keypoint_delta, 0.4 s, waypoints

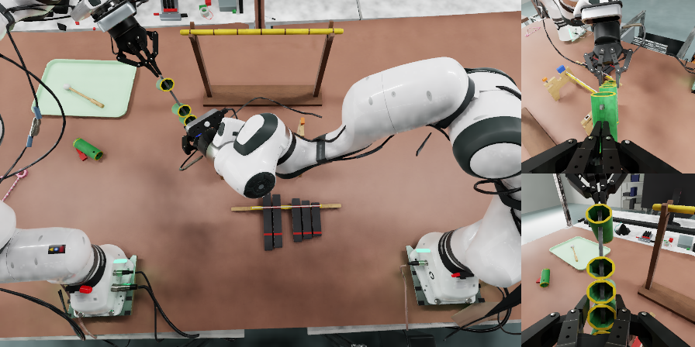R -202 771 437, -54 50 68, 79 2 61, 39. L -294 680 554, 48 71 -51, -79 10 -61, 4. Camera 1039, -2 93 36, 100 2 0

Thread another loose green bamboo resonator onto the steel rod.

R502502500531501523468499475 L503501505501498500494499494
